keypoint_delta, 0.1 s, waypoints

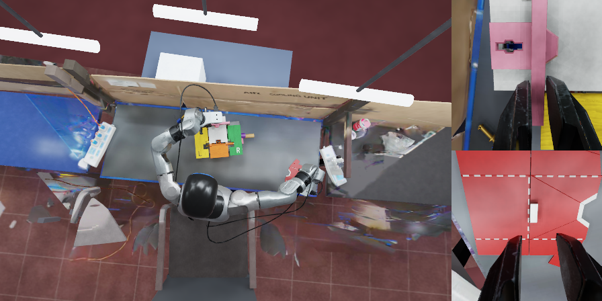R 379 1206 54, -1 100 -1, -93 -1 37, 24. L -71 1110 294, 33 94 5, 9 2 -100, 10. Camera 1270, 0 99 15, 100 0 0

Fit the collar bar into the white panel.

R501500499506499499498499502 L500503499499499512501499493
